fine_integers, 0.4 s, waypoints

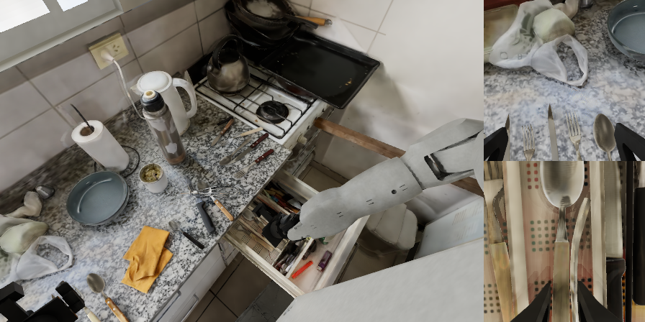R 307 -245 -132, 35 3 -94, 9 -100 0, 23. L 490 300 157, 79 9 -60, 1 -99 -14, 89. Base. Head -43 58. Camera 184 0 745, 40 -36 -84, -68 -73 0
30750,-24526,-13211,-30758,-1353,-5615,2260,49048,30032,15706,-26983,894,-13279,8889,0,0,0,-7567,10041

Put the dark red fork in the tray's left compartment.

30705,-24438,-13030,-30765,-1340,-5610,2907,49048,30033,15706,-26992,880,-13271,8882,0,-1,0,-7560,10041
